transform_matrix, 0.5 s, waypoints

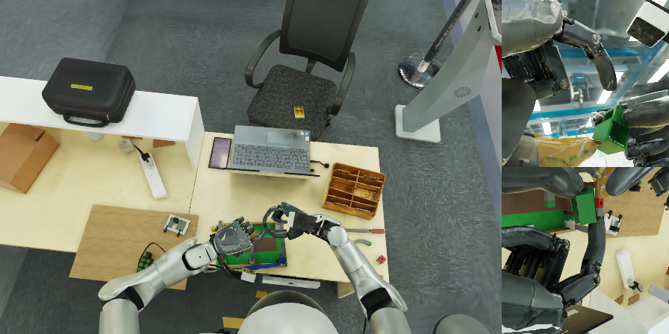R 388 -3 310, -46 85 -25, 83 51 21, 21, tips 28 112 124, 18 140 134, 2 107 74, -19 110 78, -39 109 74. L 372 18 310, 68 -62 -40, -8 48 -87, 46, tips 55 -106 119, 61 -158 129, 28 -105 68, 7 -114 72, -12 -119 68. Camera 74 43 1320, 46 1 -89, 5 -100 1
right matrix: -0.307 0.834 -0.458 0.388 0.113 0.509 0.853 -0.003 0.945 0.210 -0.250 0.310; gripper: 0.021; thumb: 0.028 0.112 0.124; index: 0.018 0.140 0.134; middle: 0.002 0.107 0.074; ring: -0.019 0.110 0.078; little: -0.039 0.109 0.074
left matrix: -0.732 -0.080 0.677 0.372 -0.624 0.478 -0.618 0.018 -0.274 -0.875 -0.400 0.310; gripper: 0.046; thumb: 0.055 -0.106 0.119; index: 0.061 -0.158 0.129; middle: 0.028 -0.105 0.068; ring: 0.007 -0.114 0.072; little: -0.012 -0.119 0.068

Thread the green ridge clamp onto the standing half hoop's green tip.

right matrix: -0.308 0.834 -0.459 0.388 0.113 0.511 0.852 -0.004 0.945 0.210 -0.251 0.310; gripper: 0.000
left matrix: -0.729 -0.086 0.679 0.358 -0.628 0.478 -0.614 0.034 -0.272 -0.874 -0.402 0.319; gripper: 0.051
